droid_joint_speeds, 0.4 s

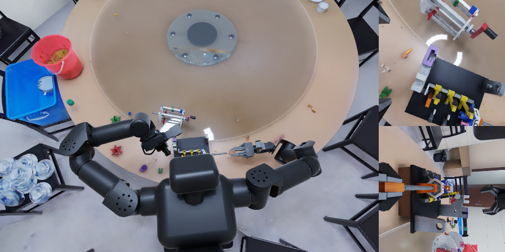R joints -58 -70 130 -78 -53 -67 42, 219 -253 112, -1 97 -25, 100 1 0, 14. L joints -92 53 -91 -132 137 74 59, 281 134 238, 19 -10 -98, -91 -40 -13, 102. Camera 10 4 1258, 33 -1 -94, -9 -100 -2

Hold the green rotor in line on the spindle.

[0.00, 0.00, 0.00, 0.00, 0.00, 0.00, 0.00, 1.00, 0.12, 0.37, 0.19, 0.02, -0.49, 0.12, -0.52, 0.04]
